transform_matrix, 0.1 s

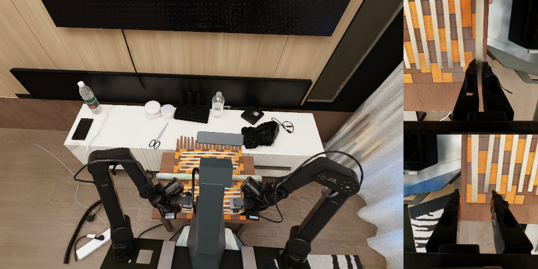R 112 -135 125, -2 38 -93, 100 5 0, 29. L 102 131 87, 1 -37 -93, -100 -1 0, 7. Camera -147 26 1049, 56 3 -83, 6 -100 1
right matrix: -0.042 0.999 -0.020 0.112 0.925 0.046 0.377 -0.135 0.378 -0.002 -0.926 0.125; gripper: 0.029
left matrix: 0.013 -1.000 0.007 0.102 -0.927 -0.015 -0.375 0.131 0.375 -0.002 -0.927 0.087; gripper: 0.007

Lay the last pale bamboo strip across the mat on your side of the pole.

right matrix: -0.050 0.998 -0.024 0.112 0.925 0.055 0.377 -0.135 0.377 -0.003 -0.926 0.119; gripper: 0.022
left matrix: 0.013 -1.000 0.009 0.102 -0.926 -0.016 -0.377 0.131 0.378 -0.004 -0.926 0.087; gripper: 0.000
